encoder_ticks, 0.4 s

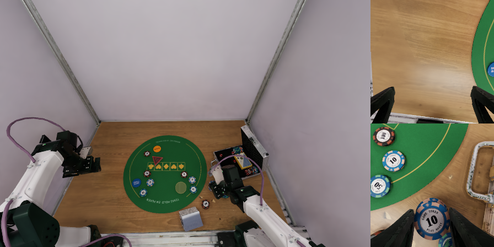R joints 15 56 24 -23 -9 -12, 231 -216 61, 50 29 -82, 49 -87 -1, 39. L joints 17 83 73 -70 1 7, 267 384 159, 16 3 -99, 17 -99 0, 88. Camera -64 -50 817, 69 -3 -72, -3 -100 1
2221,2686,2317,1784,1950,1911,39,2244,2989,2874,1246,2058,2128,88

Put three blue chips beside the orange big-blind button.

2305,2854,2435,1842,1993,1972,36,2244,2989,2874,1246,2058,2128,88
